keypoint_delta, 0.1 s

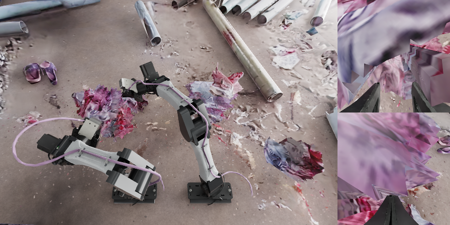R -222 675 541, -92 39 -8, -20 -28 94, 0. L -313 674 361, 15 48 86, 88 33 -34, 32. Camera 915, 0 84 55, 100 0 0

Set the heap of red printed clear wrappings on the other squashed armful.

R498502496499498497499498497 L499495502507499498500496502
